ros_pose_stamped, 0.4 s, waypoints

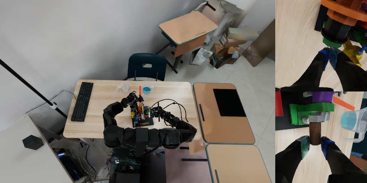R 321 -114 105, 56 43 -71, 74 12 66, 16. L 328 63 119, 2 -1 -100, -91 -43 -1, 0. Camera -172 31 1268, 50 0 -87, 3 -100 2
right_pose: {position: {x: 0.3210, y: -0.1144, z: 0.1050}, orientation: {x: 0.552, y: 0.741, z: 0.369, w: 0.102}}
right_gripper: {position: 0.0165}
left_pose: {position: {x: 0.3281, y: 0.0625, z: 0.1192}, orientation: {x: -0.844, y: 0.536, z: -0.009, w: 0.001}}
left_gripper: {position: 0.0000}

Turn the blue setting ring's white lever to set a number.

right_pose: {position: {x: 0.3281, y: -0.1128, z: 0.1135}, orientation: {x: 0.551, y: 0.737, z: 0.378, w: 0.103}}
right_gripper: {position: 0.0000}
left_pose: {position: {x: 0.3203, y: 0.0655, z: 0.1072}, orientation: {x: -0.850, y: 0.527, z: 0.001, w: -0.004}}
